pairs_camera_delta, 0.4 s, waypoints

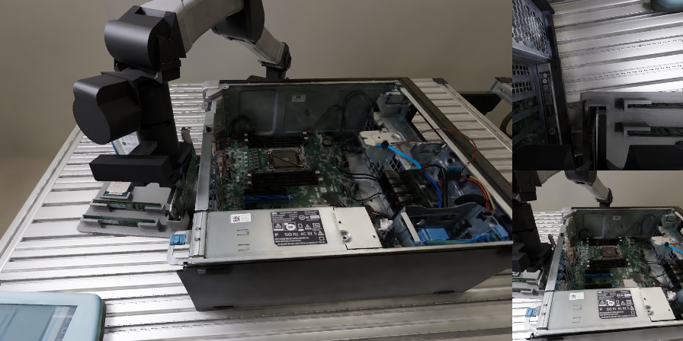R -145 25 495, 1 86 51, -100 -3 7, 12. Camera 451, 2 -69 -73

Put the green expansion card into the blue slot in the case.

position x=+0 y=-8 z=-10 rotation rx=-0.1 ry=+0.0 rz=+0.0 grip=-12
